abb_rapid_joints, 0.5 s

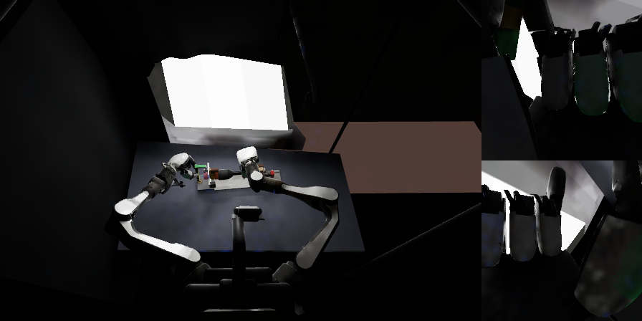R joints -8 -85 61 -80 -56 16, 506 -11 165, 15 35 -92, -98 -7 -18, 57, tips 28 115 72, 31 33 77, 19 75 5, 35 73 -7, 50 72 -24. L joints 44 -46 73 0 -26 9, 493 235 143, 8 -93 -35, 100 9 0, 17, tips 39 -99 65, 37 -56 67, 19 -76 8, 34 -74 -5, 46 -74 -24. Camera -182 24 1294, 54 -1 -84, 0 -100 1
T_ROB_R: MoveAbsJ [-8.3,-85.2,61.0,-79.7,-55.7,15.6], vmax, fine, tool0;
T_ROB_R: g_MoveTo 56.5;
T_ROB_R: Set_thumb [27.8,114.7,71.8];
T_ROB_R: Set_index [30.9,33.2,77.3];
T_ROB_R: Set_middle [19.2,75.3,4.9];
T_ROB_R: Set_ring [35.2,73.0,-7.3];
T_ROB_R: Set_little [49.7,72.1,-24.1];
T_ROB_L: MoveAbsJ [43.6,-45.9,72.8,-0.2,-26.1,9.0], vmax, fine, tool0;
T_ROB_L: g_MoveTo 17.2;
T_ROB_L: Set_thumb [38.8,-99.3,65.0];
T_ROB_L: Set_index [37.4,-56.0,67.4];
T_ROB_L: Set_middle [19.1,-75.9,8.1];
T_ROB_L: Set_ring [34.1,-73.5,-5.4];
T_ROB_L: Set_little [45.9,-73.8,-24.0];

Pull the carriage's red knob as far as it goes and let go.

T_ROB_R: MoveAbsJ [-14.4,-67.7,56.4,-94.1,-43.1,32.3], vmax, fine, tool0;
T_ROB_R: g_MoveTo 48.5;
T_ROB_R: Set_thumb [28.0,112.6,71.7];
T_ROB_R: Set_index [31.1,34.9,77.0];
T_ROB_R: Set_ring [35.3,73.0,-7.2];
T_ROB_L: MoveAbsJ [47.6,-46.2,71.3,-10.3,-31.4,15.1], vmax, fine, tool0;
T_ROB_L: g_MoveTo 0.0;
T_ROB_L: Set_thumb [38.9,-99.4,65.0];
T_ROB_L: Set_little [45.8,-73.7,-24.1];
